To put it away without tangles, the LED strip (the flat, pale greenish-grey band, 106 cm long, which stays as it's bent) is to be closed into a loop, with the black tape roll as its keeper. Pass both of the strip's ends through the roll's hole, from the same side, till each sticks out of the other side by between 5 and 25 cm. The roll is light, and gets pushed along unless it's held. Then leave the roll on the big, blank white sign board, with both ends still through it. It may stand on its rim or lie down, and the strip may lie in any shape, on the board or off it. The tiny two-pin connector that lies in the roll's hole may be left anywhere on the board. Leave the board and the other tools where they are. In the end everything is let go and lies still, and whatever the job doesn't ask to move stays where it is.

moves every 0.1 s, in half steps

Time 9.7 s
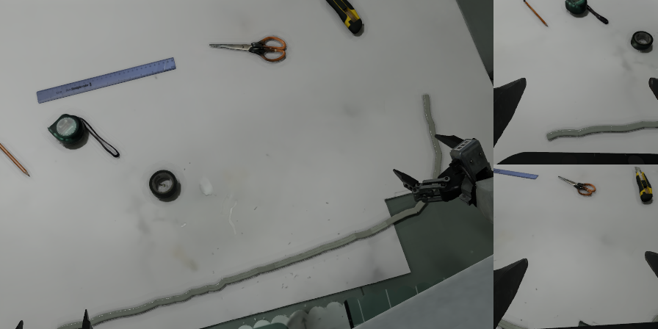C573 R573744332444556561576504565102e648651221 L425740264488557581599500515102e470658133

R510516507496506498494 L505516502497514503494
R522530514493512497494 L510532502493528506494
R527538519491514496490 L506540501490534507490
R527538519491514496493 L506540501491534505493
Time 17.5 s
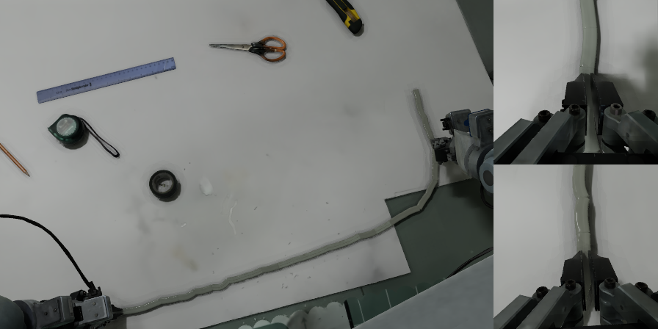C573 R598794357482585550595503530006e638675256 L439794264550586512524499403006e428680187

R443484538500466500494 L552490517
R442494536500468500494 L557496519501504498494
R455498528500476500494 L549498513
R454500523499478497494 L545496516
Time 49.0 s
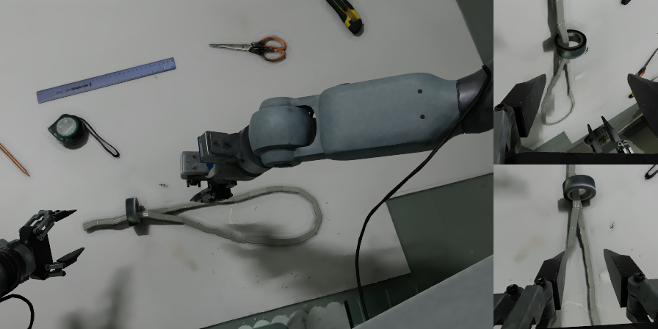C573 R475764320448585491487503599036e593661325 L422757303539575553488448584071e423675183

R498498495e494488508 L505500498
R500498496e494490508 L505500498
L505500498
R498500495
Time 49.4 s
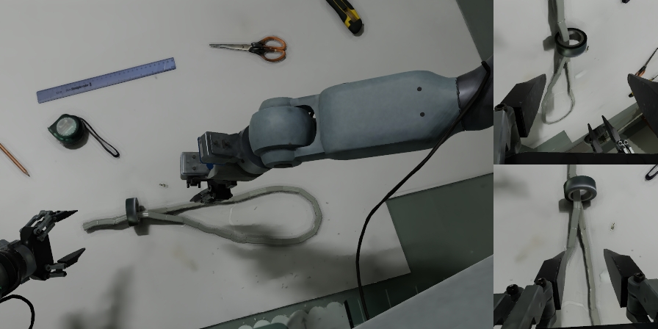C573 R475764320448585491487503599036e593660326 L422757303540575552488448584071e423674183

hold
hold
hold
hold
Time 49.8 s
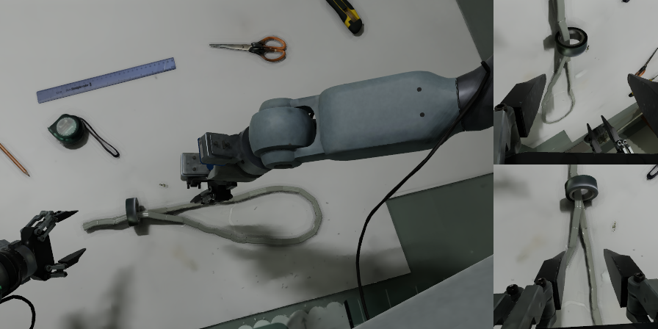C573 R475764320448585490487503599036e593660326 L422757303540575552487448584071e423674182

hold
hold
hold
hold
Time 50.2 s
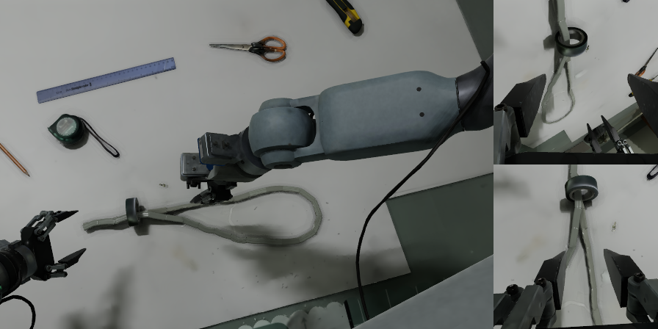C573 R475764320448585490487503599036e593660326 L422757303540575553487448584071e423674182

hold
hold
hold
hold
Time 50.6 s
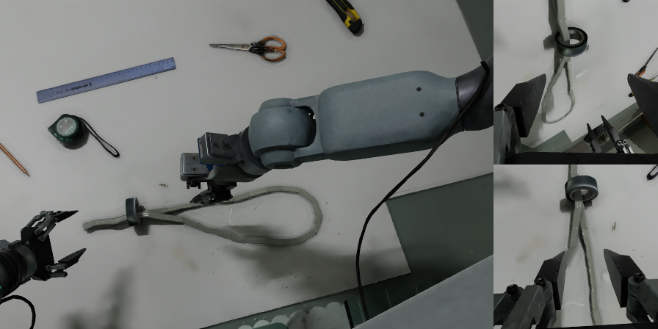C573 R475764320448585490487503599036e593660326 L422757303540575553487448584071e423674182

hold
hold
hold
hold
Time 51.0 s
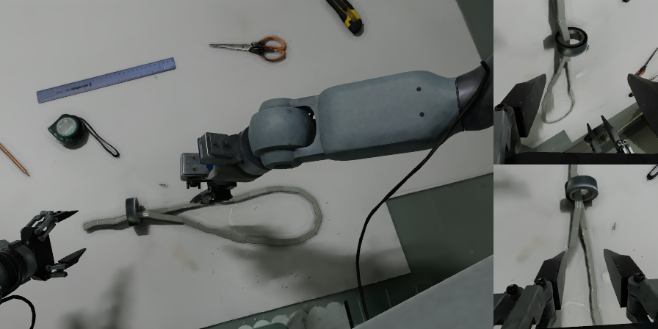C573 R475764320448585490487503599036e593660326 L422757303540575553487448584071e423674182

done
